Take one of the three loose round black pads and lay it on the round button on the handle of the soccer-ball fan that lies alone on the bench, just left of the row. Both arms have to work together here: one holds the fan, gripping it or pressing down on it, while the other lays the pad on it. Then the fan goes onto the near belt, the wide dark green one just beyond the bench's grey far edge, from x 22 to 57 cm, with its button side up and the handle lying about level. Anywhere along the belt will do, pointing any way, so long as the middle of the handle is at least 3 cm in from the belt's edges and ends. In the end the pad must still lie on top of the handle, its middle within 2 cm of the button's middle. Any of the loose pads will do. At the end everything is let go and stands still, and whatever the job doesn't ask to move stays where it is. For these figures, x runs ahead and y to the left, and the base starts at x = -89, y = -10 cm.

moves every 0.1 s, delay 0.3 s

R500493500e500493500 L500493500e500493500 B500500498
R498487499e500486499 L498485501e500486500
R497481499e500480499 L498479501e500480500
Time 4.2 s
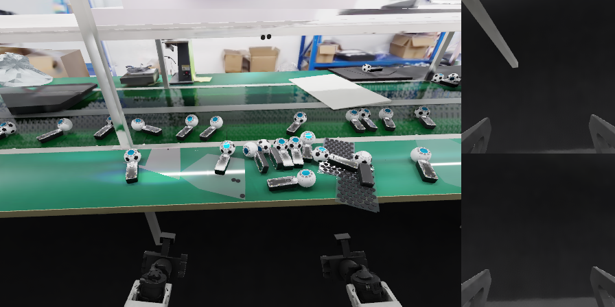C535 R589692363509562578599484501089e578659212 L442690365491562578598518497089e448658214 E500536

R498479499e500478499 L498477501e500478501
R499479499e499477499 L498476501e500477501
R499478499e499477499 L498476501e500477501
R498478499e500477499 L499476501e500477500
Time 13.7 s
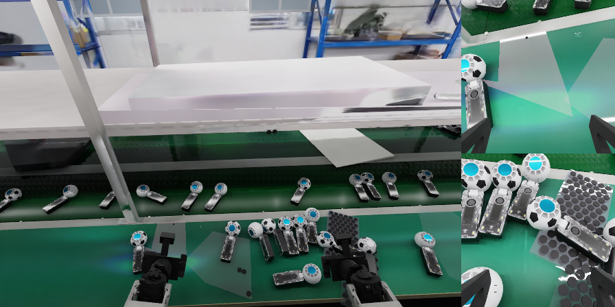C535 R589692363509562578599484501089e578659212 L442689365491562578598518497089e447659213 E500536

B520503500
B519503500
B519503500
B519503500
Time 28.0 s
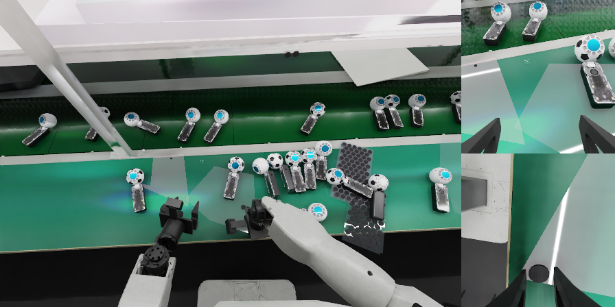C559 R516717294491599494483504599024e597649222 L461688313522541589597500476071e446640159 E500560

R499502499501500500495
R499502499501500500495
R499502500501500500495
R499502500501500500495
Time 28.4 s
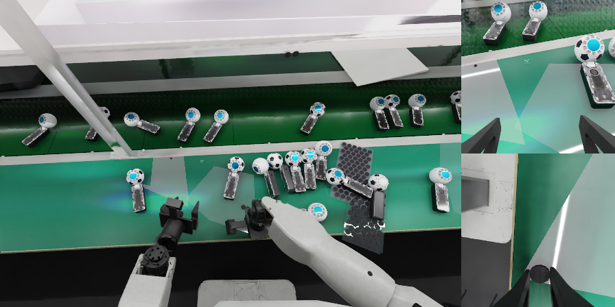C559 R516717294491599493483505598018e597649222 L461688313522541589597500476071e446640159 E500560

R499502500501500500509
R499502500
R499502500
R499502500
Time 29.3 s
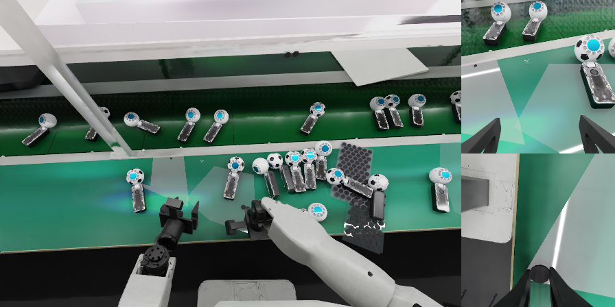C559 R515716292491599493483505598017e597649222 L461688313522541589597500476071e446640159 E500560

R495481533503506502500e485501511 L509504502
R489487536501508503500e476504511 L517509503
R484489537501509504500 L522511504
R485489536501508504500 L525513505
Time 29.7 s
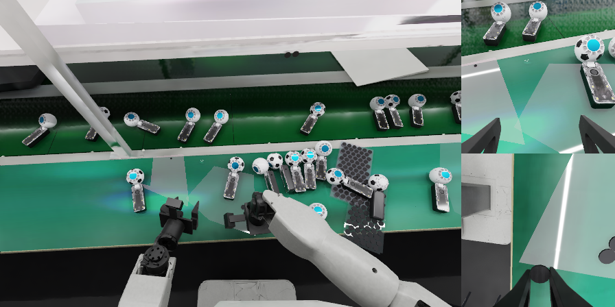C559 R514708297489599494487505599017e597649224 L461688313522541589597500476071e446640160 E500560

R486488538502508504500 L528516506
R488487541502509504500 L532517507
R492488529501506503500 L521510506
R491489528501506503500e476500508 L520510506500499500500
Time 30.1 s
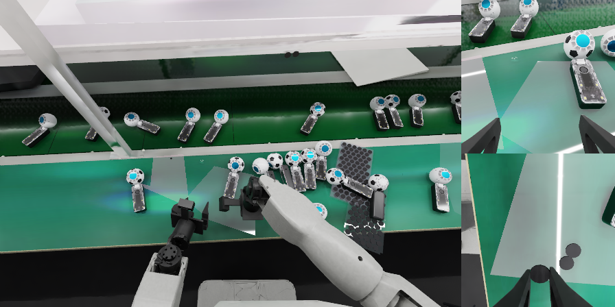C559 R509706308483598495497505600017e588650228 L470694314523541588597500475071e449641162 E500560

R490489533501507503500e471500509 L525514506
R486489537502508504500 L530518507
R487490523501505503500 L526510505
R490489525501505503500 L516506505
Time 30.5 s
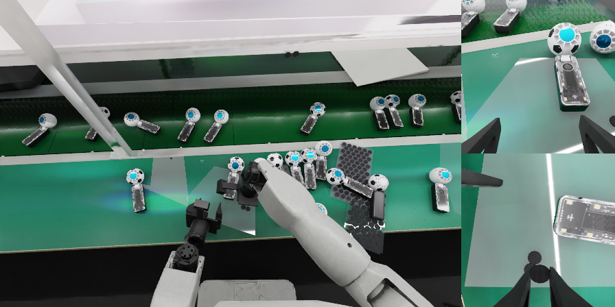C559 R506704320479598498508504600017e580651232 L479700316522541588597500476071e455643165 E500560

R493489528501506502500 L511506505
R495489530501507502500e475496511 L512507505
R494488526502506502500e475497508 L512505504
R490490519501504503500 L512503503e498501506
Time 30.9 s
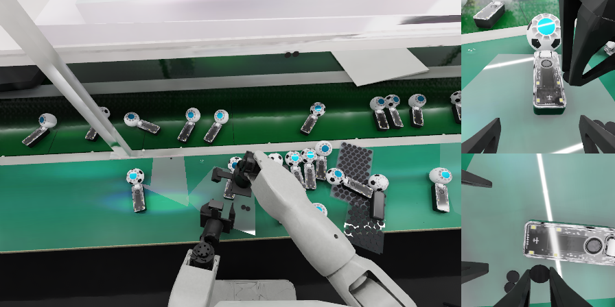C559 R501703328475597499514504599017e571651235 L489705317522541588597499476071e461645168 E500560

R492492509 L506501502e494501505
R499496510 L502499502
R503498512 L496499502
R503498513e491497503 L497499502
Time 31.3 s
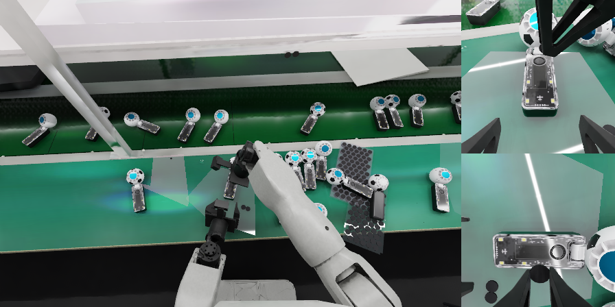C559 R498702335472596502521504598017e564650238 L494707318522541588597499476071e462646170 E500560

R502497512e490497503 L498498502
R499498510 L499498501
R499499508501501500500 L499498501
R501497508 Le494499501
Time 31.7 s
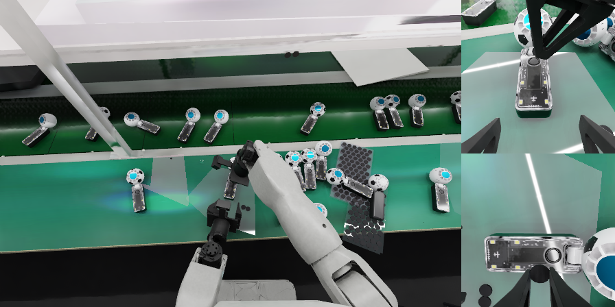C559 R500704338472596502522504597017e562650239 L494708318523541588597499476071e461646170 E500560

R501494507 Le494499501
R501493507
R502493507 L503499499
R502492507 L503499499
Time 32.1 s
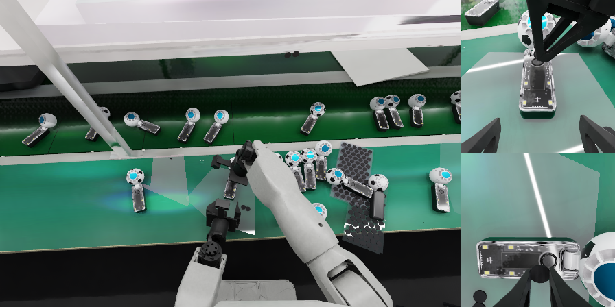C559 R499706339473596502522504597017e559649239 L493707318522541588597500477071e460646171 E500560

R501493505 L502499499
R501496503
R501498501
R501498501
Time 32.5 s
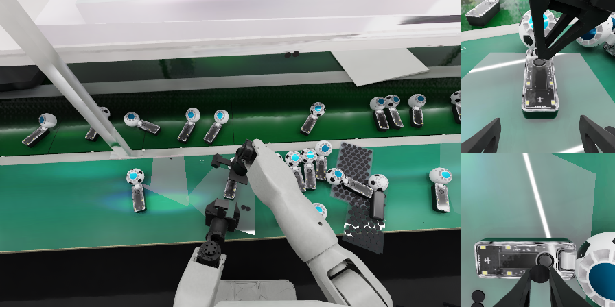C559 R499705340473596503522504597017e559649240 L493707319522541588597500476071e459646171 E500560

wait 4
R500501500 L501505506500499500500
R500504500 L502511511
R500503499 L502509512
R499503499499499500500 L503503513500499500500
R498503498 L503503511
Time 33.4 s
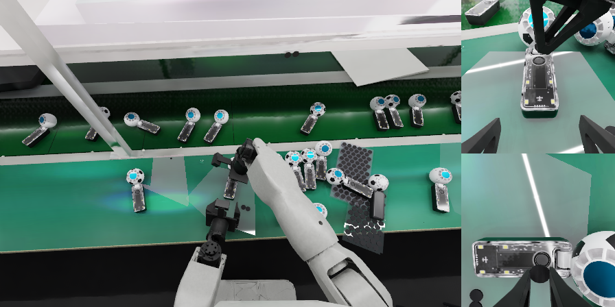C559 R499705340473596503523503597017e559649240 L493709319521542588597500477071e459647172 E500560

R498503499 L503504510
R498501499 L502503509e496502510
R498501499 L501501508e495502509
L502500508
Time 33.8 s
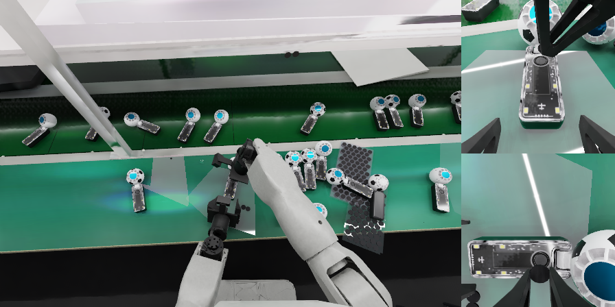C559 R500706340473596502522504597017e559649241 L494712323520542589597500478071e461648176 E500560

L499501508
L499501508
R498499499 L499499506500499500462
L499499503500499500462
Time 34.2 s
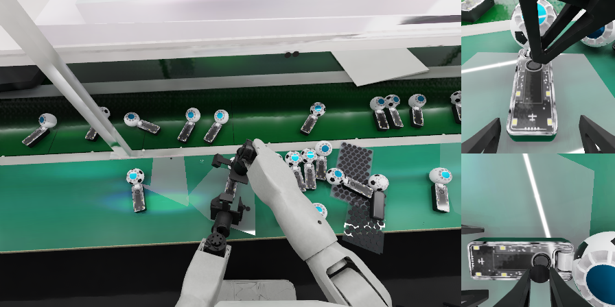C559 R499707340473596502522504597017e559649241 L496713326521542588597499477071e461649179 E500560

L498499501500500500476e496499502
L499499501500500500492e495499502
L498499501500500500492
L498499501500500500492
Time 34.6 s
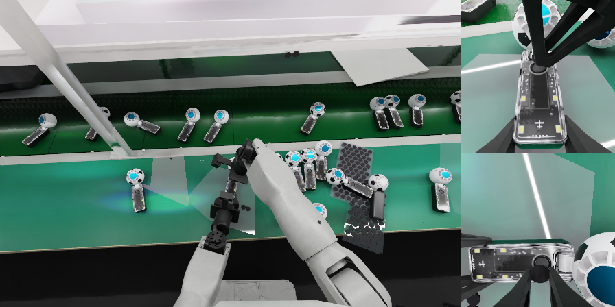C559 R499707340473596502522504597017e559649241 L496714327520542589598500478041e461650181 E500560

L499499501
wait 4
R499504501499498500500
R499508501499497500500
R500506502
R500502502
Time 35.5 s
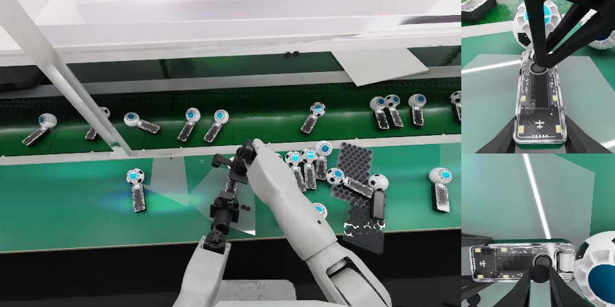C559 R499707340472596502522504598017e559649241 L496714328520541589598499478041e460650181 E500560

R499500502
R499500502
R500499501500500501514
R500499501501500500507
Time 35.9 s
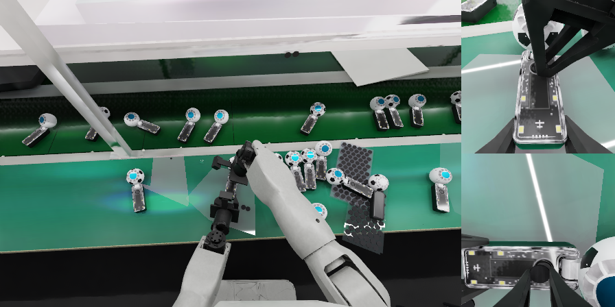C559 R499710340473596501520505598017e558649241 L496714328520541589598499478041e460650181 E500560

hold
hold
hold
hold
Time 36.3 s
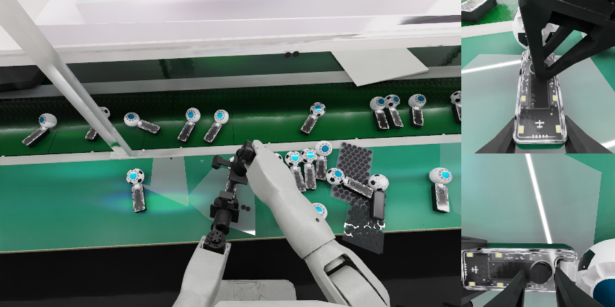C559 R499710341472596501519505598026e558649242 L496714328520541589598499478041e460650181 E500560

hold
R500491499
R500482498
R507473498
R515470498
R520476499
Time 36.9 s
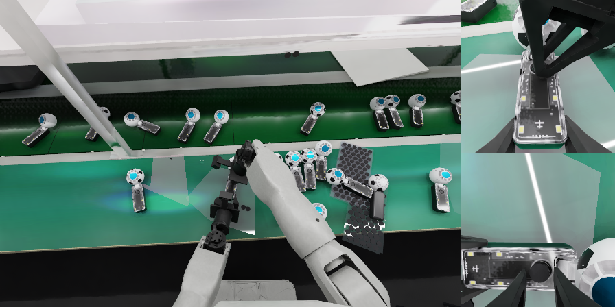C559 R498708341472596501520505598025e559649242 L496714328520541589598499478041e460650181 E500560

R520482499
R512491498
R505498498
R502501498
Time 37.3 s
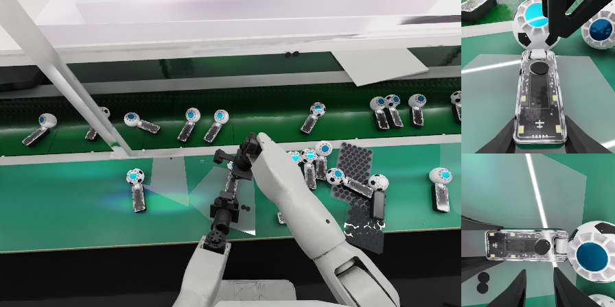C559 R502698340472596501519504598025e563649241 L496714328520541589598499478041e460650181 E500560

hold
R500500498
hold
hold
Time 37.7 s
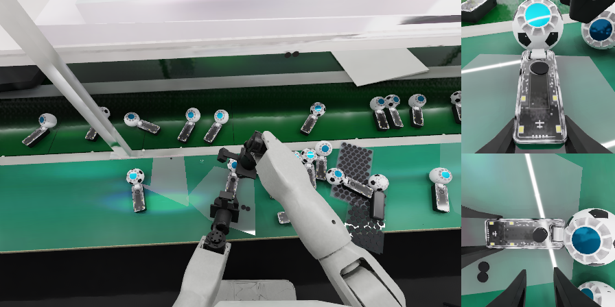C559 R505696340472596502519504598025e567649241 L496714328520541589598499478041e460650181 E500560

hold
R509490494
R517480489
R530473483500501501500 L500486505
R541473481501503500500 L501472509
R542484480502507502500 L503469518
R537496479503509503500 L506472525503502499490
R530501478502510504500 L506478526502503499490
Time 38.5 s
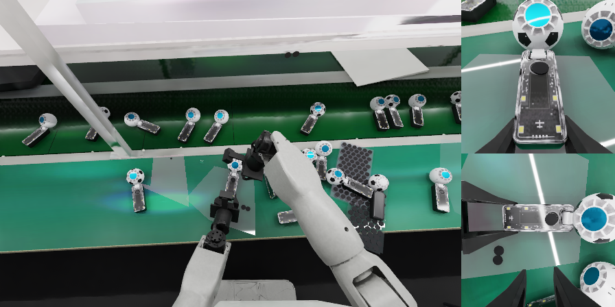C559 R511688335471596501520505598025e572650236 L496712328520543588598500478041e460650182 E500560

R526503475502509504500 L507483532502503499490
R528501478503510505500 L508489537502503500490
R530501479502510505500 L509492539502504500490
R530502478502510504500e490500456 L509491540502504499490
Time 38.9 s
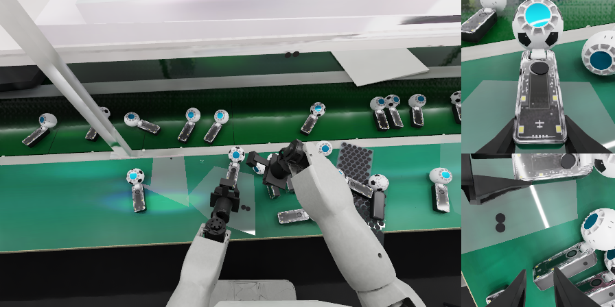C559 R527686328468594509533502595025e581652223 L496705336521543588597500477041e460651187 E500560

R529502478503509504500e485499456 L510491540502504499490
R525502478503510505500 L509492539501504499490
R517502479501508505500 L511491539501504499490
R517500484501506504500 L512490540502504499490
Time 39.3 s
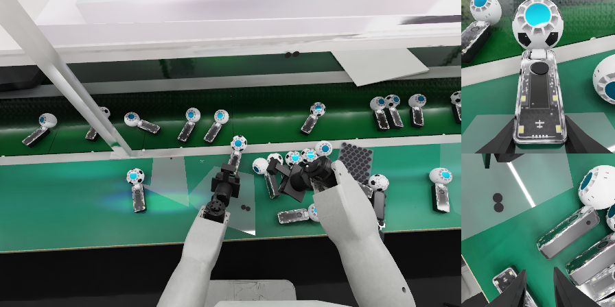C559 R541686322465592519547499588025e582653207 L498705350524543587596501473041e460653200 E500560

R516499489502505503500e482497479 L512490539502504499490e499497540
R509497495502503502500e480498488 L512490540502504499490e499496541
R497498497 L511490541502504499490
R492498498 L507490539502503499490
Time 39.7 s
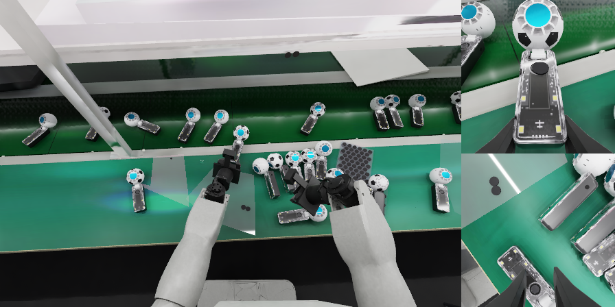C559 R550687314463589525556500583025e577652194 L500706363528544585595500468041e461654215 E500560

R498497501 L507490540503503499490
R499497501e491499501 L510492540502504499490
R499497501e490499501 L511492538502504499490
R499497501 L510496531503503499490
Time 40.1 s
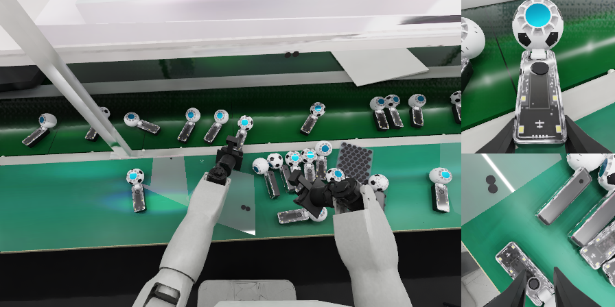C559 R551687313462589527558500582025e572652191 L503706377532544584593500464041e461652230 E500560

R499498500 L510503521502502499490
L510509512
L509507508
L508502508e500494513
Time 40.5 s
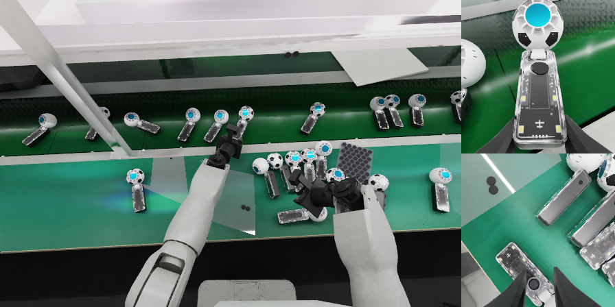C559 R551687314462588527558500582025e571652191 L503707390534543584592501461041e463649243 E500560

L507499508e499494512
L504498508
L501499507
L503500504
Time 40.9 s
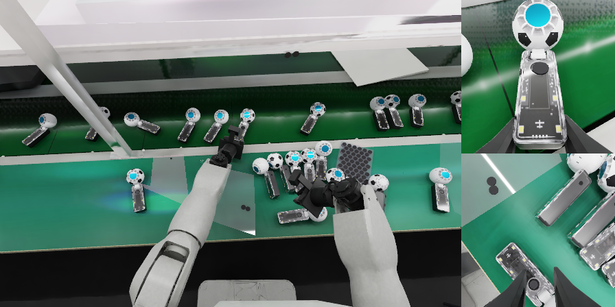C559 R551687314462588527557500582025e571652191 L506713392536544582592500460041e465647249 E500560

L502501502
L503500501
L503501501
L503502500
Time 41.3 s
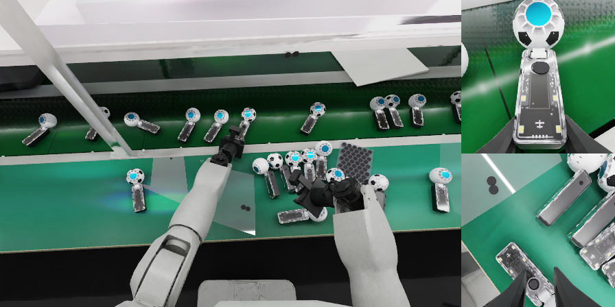C559 R551687314462588527557500582025e571652191 L506714394536543583592501460041e465645252 E500560

L503502499
L503502498e496498502
L503502498e496499501
L503501498
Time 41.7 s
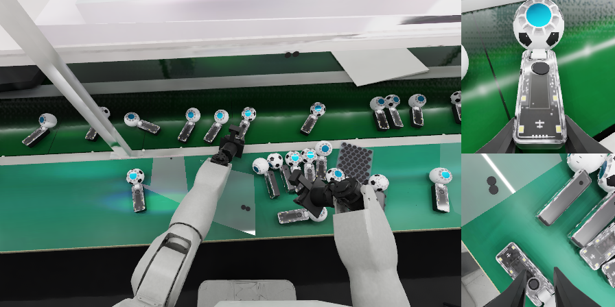C559 R551687314462588527557500582025e571652191 L506714394536541583591501460041e465645253 E500560

L502501498
L502500498
L503501498
L502501498
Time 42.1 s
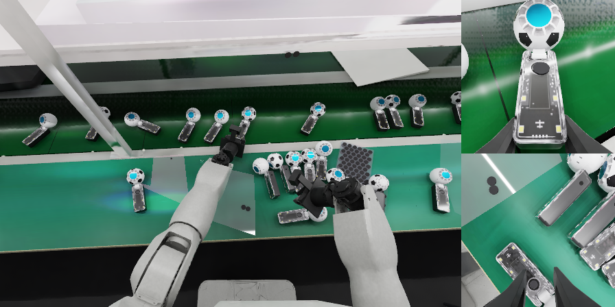C559 R551687314462588527557500582025e571652191 L506714395536541584592500461041e465645253 E500560

L502500498
L501500498
hold
L502499500
hold
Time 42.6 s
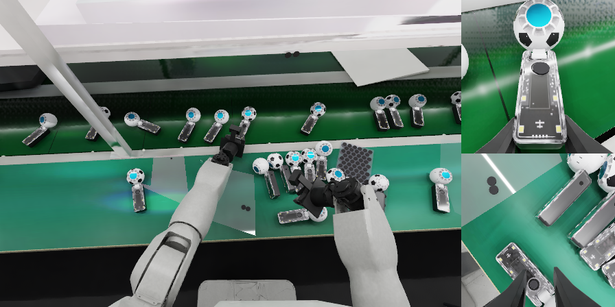C559 R551687314462588527557500582025e571652191 L506714395536541584592500461041e465645253 E500560

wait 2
L500499500500500500522
L500497500500500500522
L497486495501499500516
L492476490
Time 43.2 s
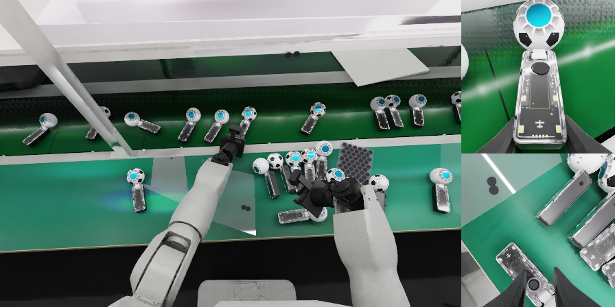C559 R551687314462588527557500582025e571652191 L507714395536541583592500460043e464645253 E500560

L487465481
L483461474
L482466475
L484472481
